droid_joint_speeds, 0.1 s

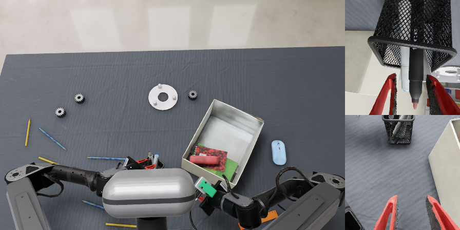R joints 8 121 -5 -68 -86 61, 207 -151 177, 43 48 -76, 75 -66 1, 30. L joints -11 144 -35 68 76 110, 336 34 128, 46 -52 -72, 65 75 -12, 29. Camera 27 -46 1208, 43 -2 -90, -5 -100 0

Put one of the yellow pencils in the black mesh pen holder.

[0.00, 0.00, 0.00, 0.00, 0.00, 0.00, 0.66, -0.08, -0.03, 0.09, -0.01, 0.04, -0.03, 0.66]
